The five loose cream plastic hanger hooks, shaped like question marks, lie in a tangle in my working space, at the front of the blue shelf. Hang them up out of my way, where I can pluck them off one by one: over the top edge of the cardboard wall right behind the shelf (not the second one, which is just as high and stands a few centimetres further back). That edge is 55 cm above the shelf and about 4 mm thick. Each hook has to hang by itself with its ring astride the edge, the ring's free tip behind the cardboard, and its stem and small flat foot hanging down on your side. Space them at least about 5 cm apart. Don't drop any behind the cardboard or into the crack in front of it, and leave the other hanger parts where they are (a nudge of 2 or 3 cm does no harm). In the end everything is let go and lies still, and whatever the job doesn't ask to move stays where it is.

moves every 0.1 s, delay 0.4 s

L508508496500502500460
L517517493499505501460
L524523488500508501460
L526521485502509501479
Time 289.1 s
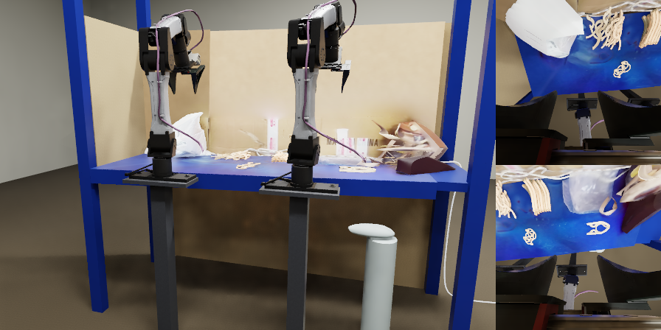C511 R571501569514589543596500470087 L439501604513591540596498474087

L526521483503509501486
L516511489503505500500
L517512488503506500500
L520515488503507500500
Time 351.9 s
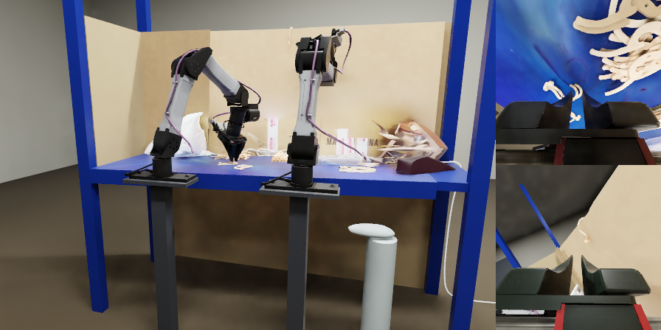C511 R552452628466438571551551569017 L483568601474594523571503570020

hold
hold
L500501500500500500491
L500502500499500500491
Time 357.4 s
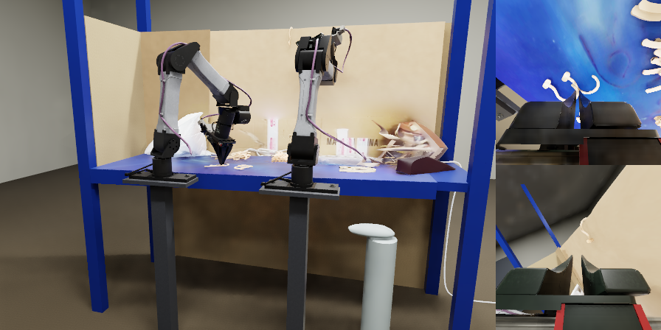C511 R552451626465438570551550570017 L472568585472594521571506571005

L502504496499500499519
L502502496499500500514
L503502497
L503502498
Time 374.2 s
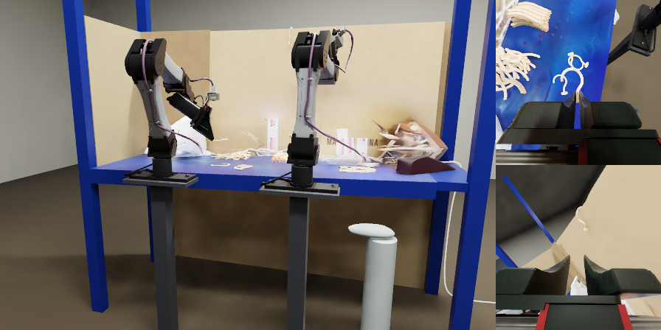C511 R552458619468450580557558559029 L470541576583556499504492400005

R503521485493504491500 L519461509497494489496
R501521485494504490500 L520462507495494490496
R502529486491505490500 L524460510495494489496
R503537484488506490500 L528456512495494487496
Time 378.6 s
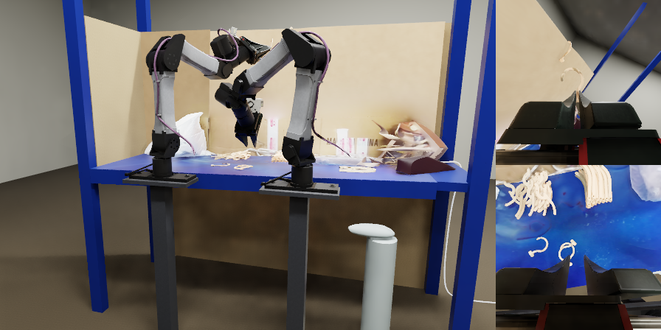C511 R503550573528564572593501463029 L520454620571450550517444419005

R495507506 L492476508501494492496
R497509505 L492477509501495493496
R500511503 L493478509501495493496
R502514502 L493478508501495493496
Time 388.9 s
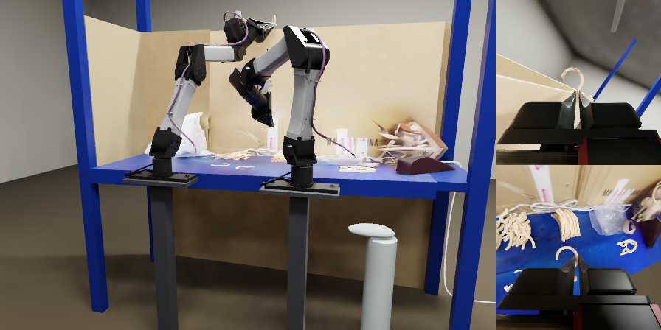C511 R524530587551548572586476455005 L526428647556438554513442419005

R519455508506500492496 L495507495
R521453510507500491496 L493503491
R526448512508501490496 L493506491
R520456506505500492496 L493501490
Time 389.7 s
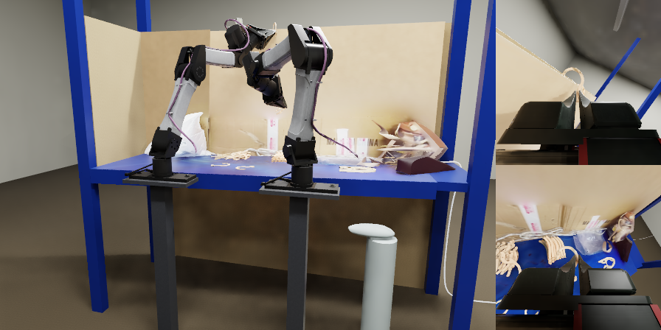C511 R538512596561530574579466449005 L526435648557439555514441420005

R518459503503498491496 L492496489
R520455506505498491496 L492496488
R526449508506498490496 L492496488
R517459505504497492496 L492494488
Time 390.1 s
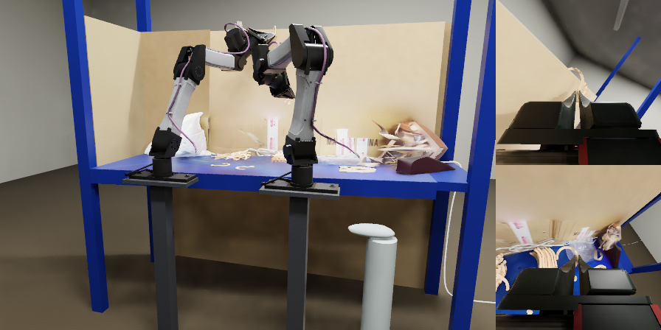C511 R545503599565520573574461445005 L526438648557439555514441420005

R516456505504496491496 L493493489501500498514
R518453506506496491496 L493493490501500499514
R524447507507496489496 L494493490501500499512
R515456505505496492496 L494493490
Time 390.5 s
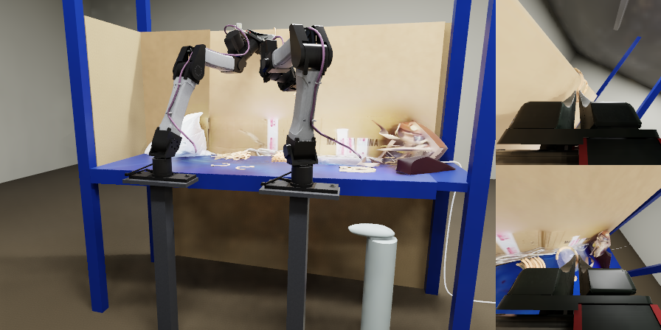C511 R554496602569512572568455442005 L526439648557438555514441420005

R514457505504495491496 L494493490
R516453507506495490496 L494494490
R523447508508496488496 L494494491
R513458507505495491496 L494492491
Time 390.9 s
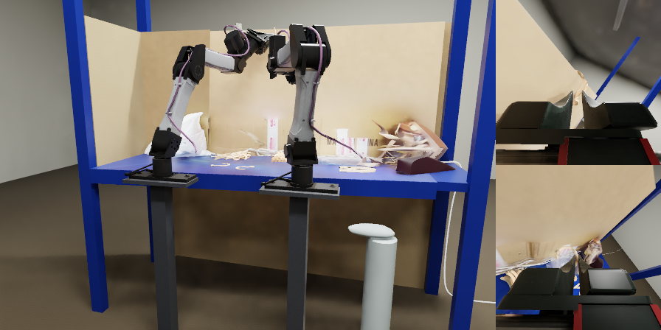C511 R562487603571503570562451439005 L526439647557438554513442420018

R512461509503495490496 L493494491
R515458510505495489496 L492496490
R521451510507496487496 L490496489
R512459507505495490496 L491496490
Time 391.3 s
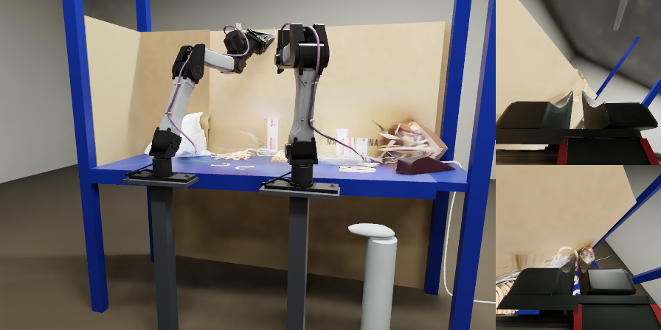C511 R570477604572494569557449436005 L525440647557438555513442420018

R511458507505495489496 L488498488
R514454508506495487496 L486501485
R520449508507496486496 L484504483
R511459506505495488496 L487500486
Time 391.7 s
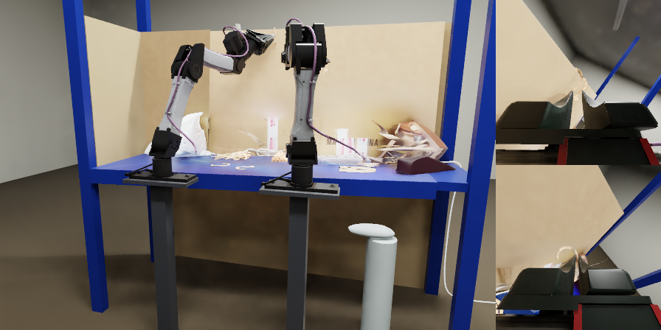C511 R578469606572485568551446434005 L525440646557438555513442420018

R509457506505495488496 L485504483
R512453507506495486496 L483508479
R518446507508496484496 L480513476
R510457505506496487496 L485507480
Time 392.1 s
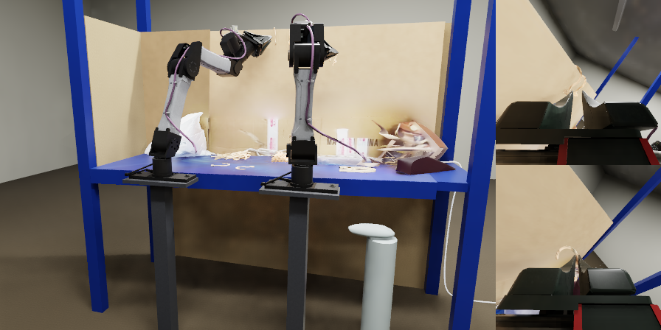C511 R586461607571476566545443431005 L521442643556438555514442420018

R507457507505495486496 L490507482500502503512
R509452508506496484496 L495510482500503506512
R515445508508497482496 L496514480501504509507
R514445512508497481496 L497521476502505513500
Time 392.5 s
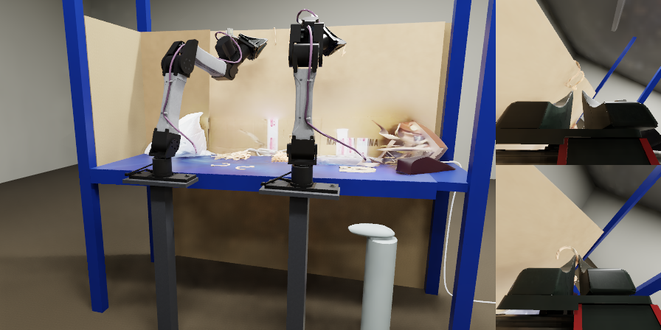C511 R593452609569465564538442428005 L516446638555437555514442420018

R511446515507497480496 L499529474504505516500
R508451516506497480496 L500530474505505517500
R503454516505497481496 L501534474505506519500
R499455516505497481496 L501538474506507520500
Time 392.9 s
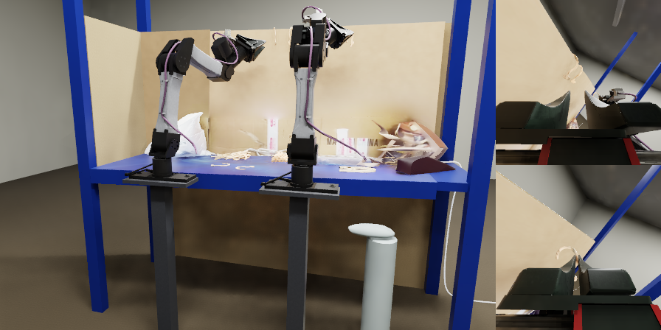C511 R600442611565453560529442424005 L515450634560441554514442420030

R495460512505497484496 L500532477506506517500
R492465507504497486496 L499534478507506517500
R491468505504497487496 L498539478507506519500
R490470502504497489496 L497535481506506517500
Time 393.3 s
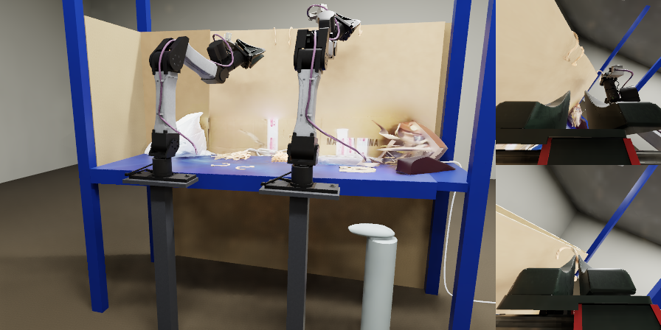C511 R607431617557440556519443420005 L515460628572451549519445419030

R491476500503497492496 L495535480507506517500
R491482499502497494496 L492538479507507517500
R492483497502497495496 L492536480507506516500
R494488498502498496496 L489536481508507516500
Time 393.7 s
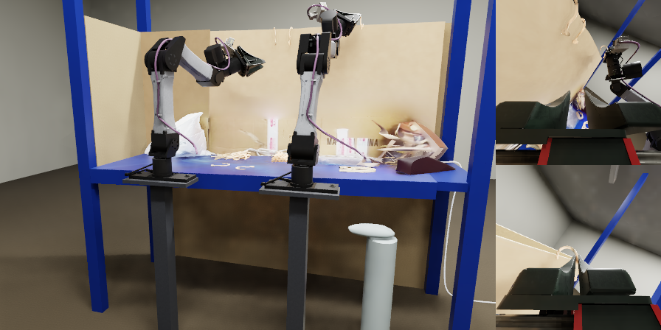C511 R608425621550433554513444418005 L514471622583464543523451416030

R495491499502498498496 L486538480508507517500
R496494500 L485538480508507516500
R496494500 L483536479508507516500
R495494501501497498496 L480536478508507516500
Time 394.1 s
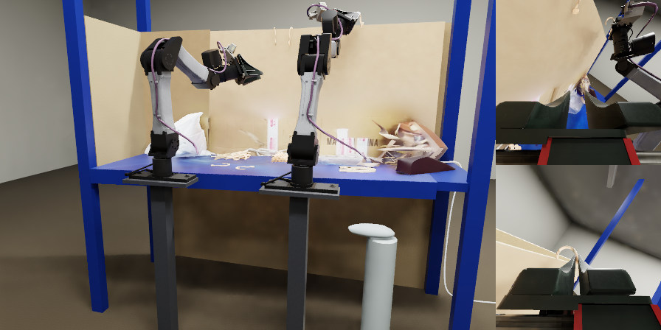C511 R607423621548431554512444418005 L513482618590477537525457413030

R495494501500497499496 L478537478509507516500
R495494501500497499496 L485524483509506510500
R495494501500497499496 L484524484510507510500
R495494501500497499496 L480529482507507512500
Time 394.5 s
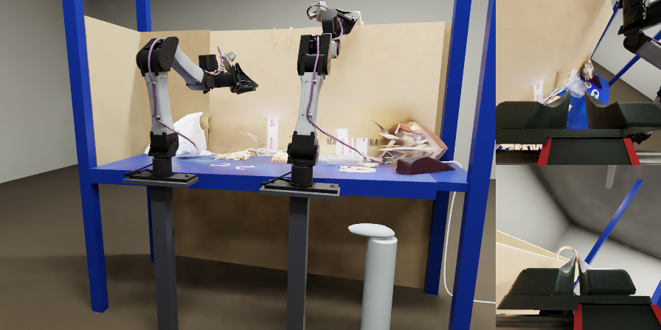C511 R607423621548431554512444418005 L508495613595493531526462411030

R495494501500497499496 L475535480507507513500
R495494501500497499496 L483522484509506509500
R495494501500497499496 L482522484510507509500
R495493500501497498496 L478527482508507510500
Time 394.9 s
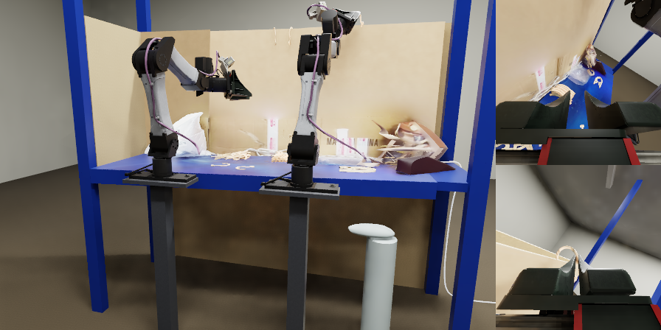C511 R607423621548431554512444418005 L502504609596505526526468409030

R495492499502498498496 L473532481508508512500
R496493498 L482522485509507508500
R496493498 L483520486512508508500
R496493498 L479524483510508509500
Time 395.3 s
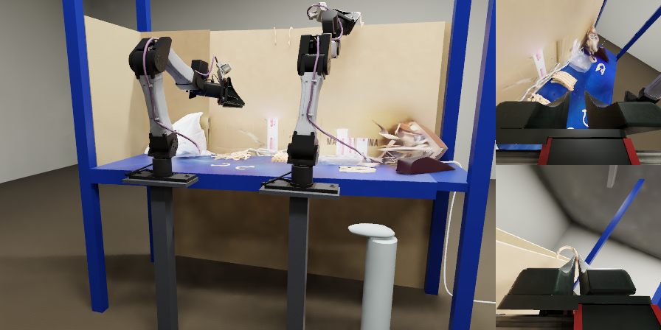C511 R607424622548431555512444418005 L495512604596516522526472408030

R496493498 L474530482510508511500
R496493498 L482519488511507507500
R496493498 L483520489512508508500
R497493498 L480525485510509509500
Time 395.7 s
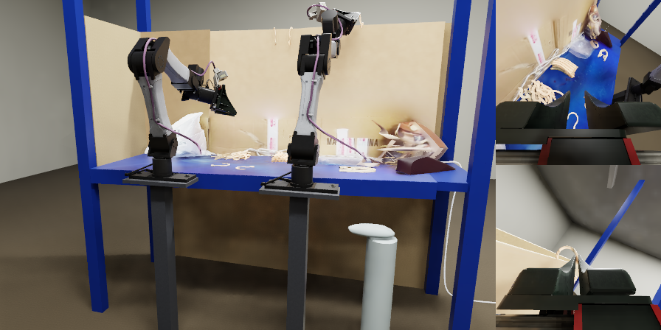C511 R607424622548431555513443418005 L487521600595527518525475406030

R497494498 L475530485510509511500
R498496498 L483520492511508508500
R499497499 L484525493511508510500
R499498499 L482533491509508513500
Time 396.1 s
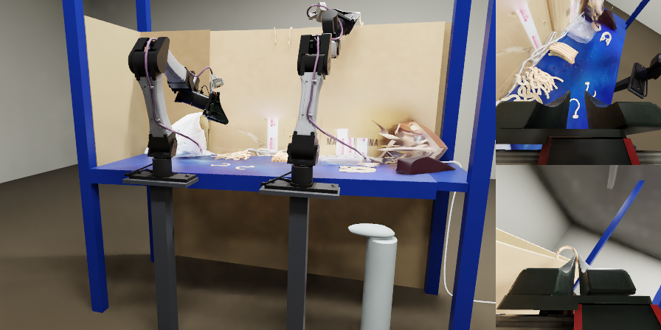C511 R607423622547431555513444418005 L480529595592537514523479405030

R499498499 L479540490507508515500
R499498499 L483544491506508516500
R499498499 L488542493506508516500
R499498499 L492538492504507515500
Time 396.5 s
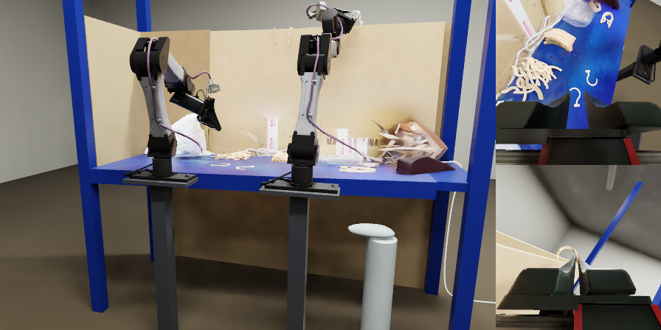C511 R607422622547430555513444418005 L474535591589545511518487403030

R499498499 L495532493503506513500
L497524493501504509500
L499521493500503506500
L501520493499503503500
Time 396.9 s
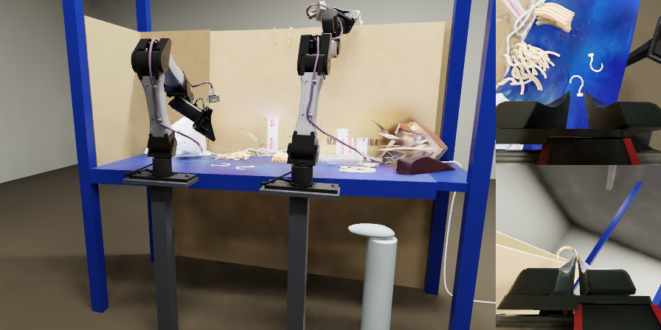C511 R607422621546430555513444418005 L469545589582557509514495401030

L502520492498502502500
L503519492497502502500
L503518491497502501500
L503518491496502501500
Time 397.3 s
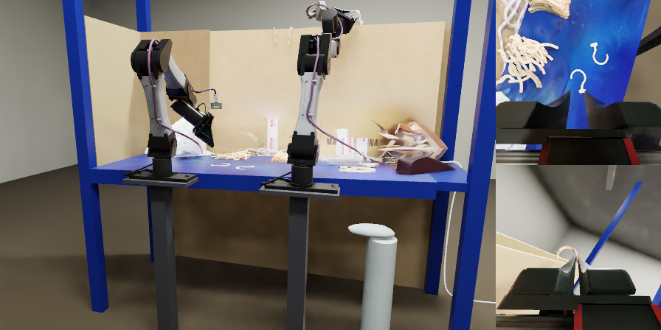C511 R607422621546430555513444418005 L468551589577563509512500401030

L503518490496501501500
L503514490496501501500
L502511490496501501500
L501509490496501501500
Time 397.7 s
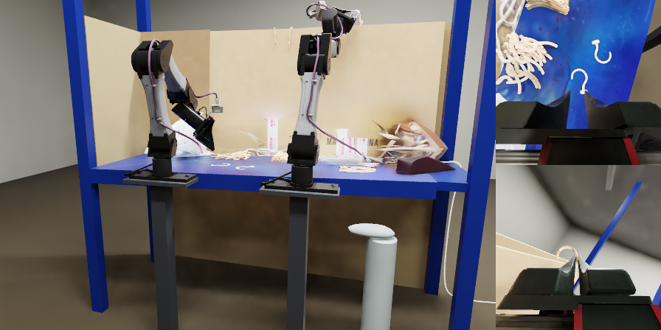C511 R606422621546430554513445418005 L468554590576564509511501401030

L502509491496501501500
L502509491496501501500
L502509491496501501500
L501509491496501500500
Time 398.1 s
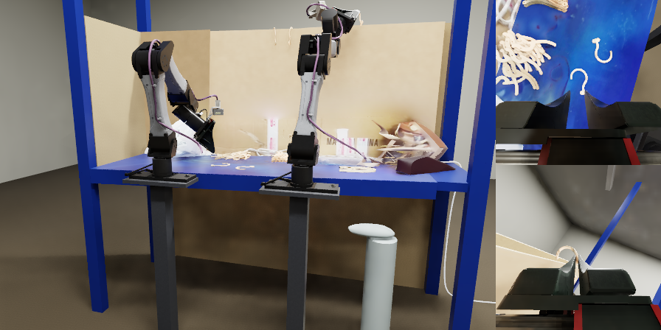C511 R606422621546430554513445418005 L469556590576564509511501401030

L501509491496501500500
L501507493497501500500
L501505494
L501505494
L501505494
L501505494
L501505494
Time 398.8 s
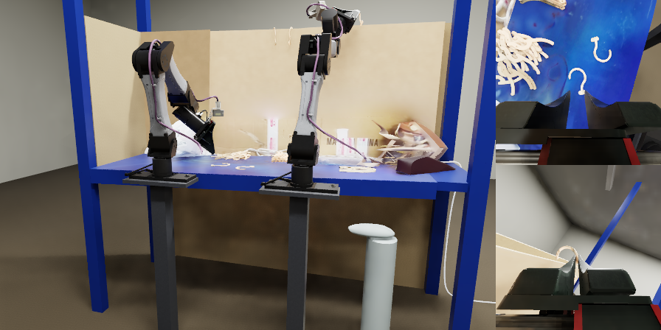C511 R606422621546430554513445418005 L469557589576565508510500401030

L502503495
L502502497
L501500498
L501500499
hold
R499502509503500499496 L504501503501502503500
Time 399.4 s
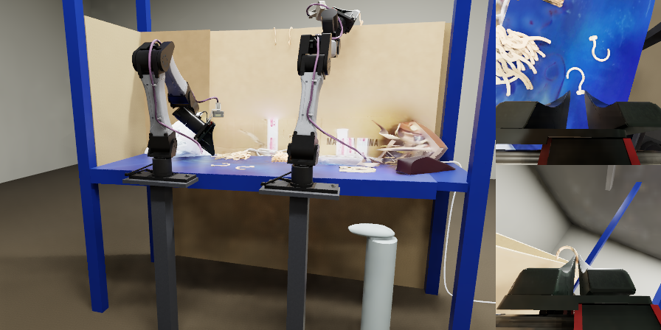C511 R606422621546430554513445418005 L469558588576565507510498401030

R498504517506501498496 L506501506502503506500
R502510525506502498496 L507505507502504508500
R503518532504502499496 L506505510503503510500
R505518531 L506505511504503510500
R506513525498503502496 L506505511504503510500
R502508510499503501496 L503508507502502508500
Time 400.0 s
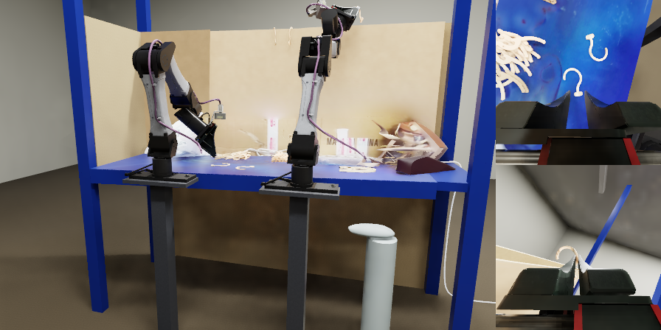C511 R606419623543423548511452413005 L470561586573568502506497400030

R498506498 L500512504501500506500
R498513497 L500508505502499503500
R499523501497502502496 L500507503
R499522499497502502496 L499507499
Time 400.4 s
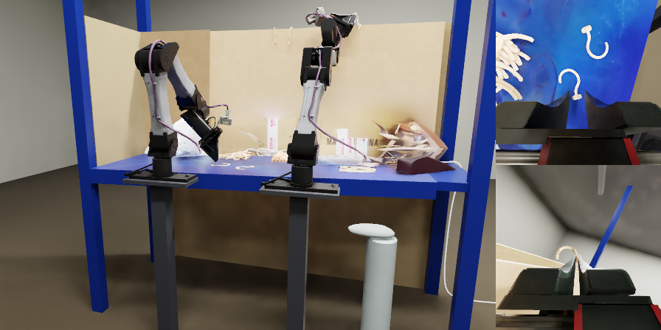C511 R607423631543422546511453412005 L472565585567574498501496400030

R497516494 L499507499
R496510493 L499506499
R496508493 L500506499
R496503493500501501514 L500505499
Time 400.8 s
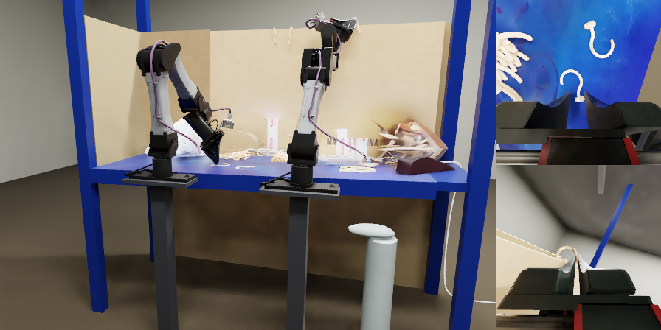C511 R608428632543422546510454412005 L473567586565576499500499400030

R496501494499501501514 L500505499
R497500495499501501511 L499505498499499502471
R497502498 L498505498498499502471
R495504496 L497505496498499502486
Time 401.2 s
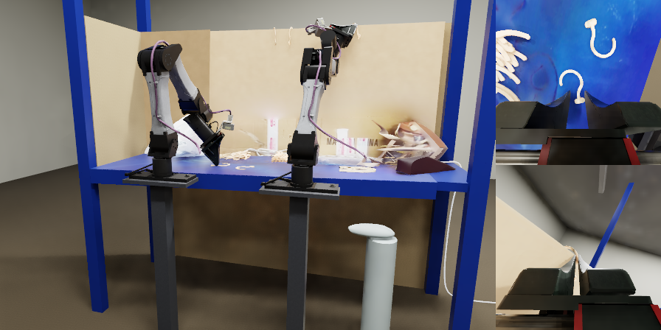C511 R608433631543422546510454412006 L473568586565576499500499400030

R493507494 L497505497498499502495
R487513490 L497505497498499502495
R482515485 L497504497498499502495
R477519478 L497494497
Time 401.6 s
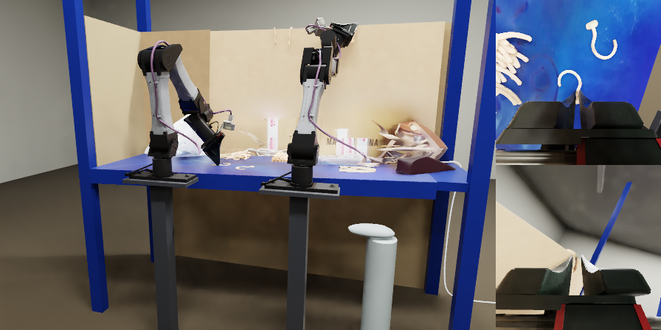C511 R608433630543422545509455411018 L473568587565576500501500400006

R476522473 L497485497
R483516477 L498483500
R485516477498502502500 L501471509503499500495
R484518474499502501500 L504461515505499499495
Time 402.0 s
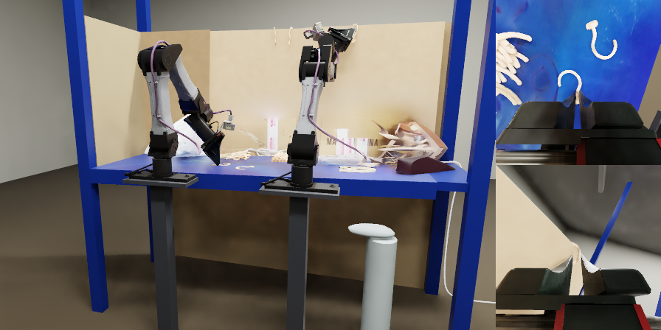C511 R604438628543422546510454412018 L473568587565576500501499400006

R487515479499502501500 L505463518507500498495
R492508488498503501500 L506466522508500498495
R497503493498503502500 L505471522506499499495
R498502493498503502500 L505472523505499499495
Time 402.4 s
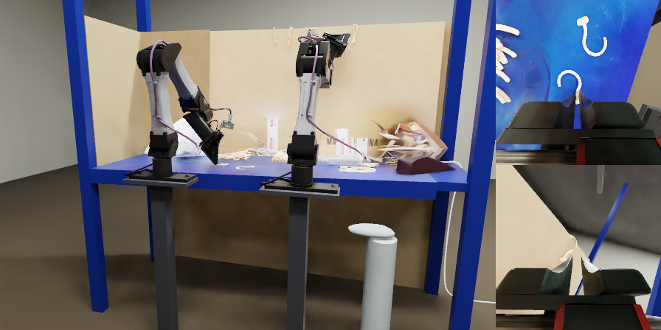C511 R598444621542421546511455412018 L472566583563578494501492400007

R498502493498502501500 L505475522505499499495
R498502494 L504481519503500500495
R497502494 L503483517
R497501494 L503485517503500500495
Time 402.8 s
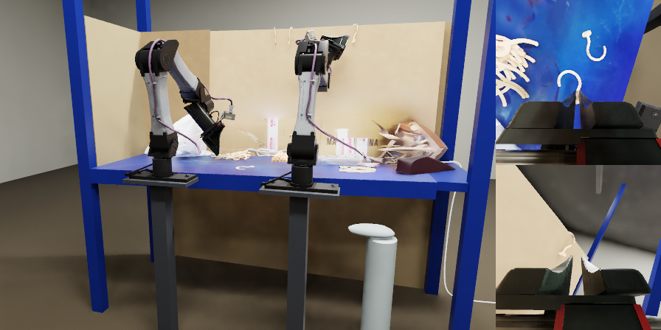C511 R596446619542421545511455411018 L473558587563577496501495400007

R497501494 L502485515504500500495
R497501494 L502485514504500500495
R497501494 L502485513504500500495
R497501494 L502484514504500500495
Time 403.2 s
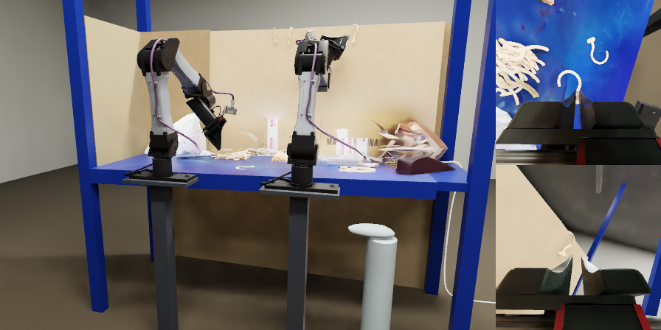C511 R596446618542421545510455411018 L475554590563577496501495400007

R498500495 L501487512503500500495
R499501497 L500489511503500500495
R500502500 L500491509503500500495
R501504501 L500491509504500499495
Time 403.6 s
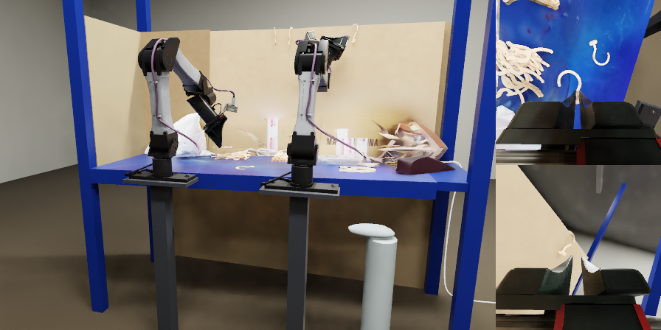C511 R596446618542422546510454412018 L475552592563577497501495400006

R501504501 L500491509504500499495
R501504502 L500491509504500499495
R501503501 L500491509504500499495
R501503501 L500491509504500499495
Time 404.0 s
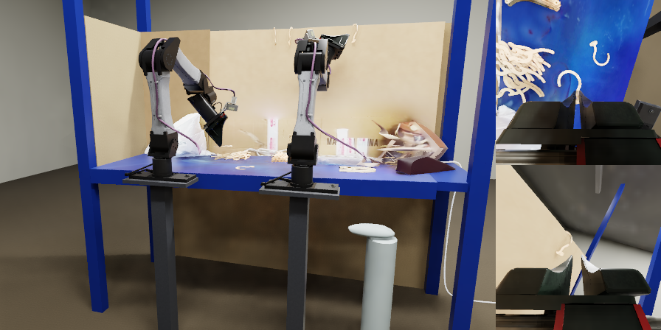C511 R596446617543422545509454412018 L475551593563577497501495400006

R501503501 L500491509504500499495
R501503501 L500492508504500500495
R501503501 L500494506
R501503501 L499496503
R501502501 L499497503
L500497502
L500497502
L499498502
